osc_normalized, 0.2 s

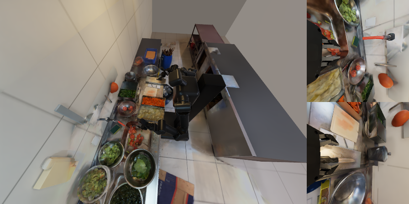R 257 -508 135, 75 5 -66, 7 -100 0, 62. L 421 339 191, 79 -22 -56, -26 -96 1, 28. Camera 239 648 1185, 4 -53 -85, -99 -10 1

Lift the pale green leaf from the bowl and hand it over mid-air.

[0.101, 0.280, 0.046, -0.003, -0.119, 0.206, -0.16, -0.180, 0.264, -0.006, 0.132, 0.181, -0.102, 0.47]
